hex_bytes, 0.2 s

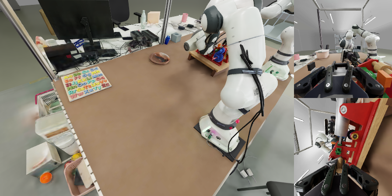R 787 503 1071, -68 5 -73, -9 98 15, 20. L 634 440 1106, 85 -1 53, 53 3 -85, 45. Camera 669, 5 76 65, 100 -7 0

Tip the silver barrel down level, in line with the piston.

8547247E87F97FA7F9FF6800800800800800800F0D
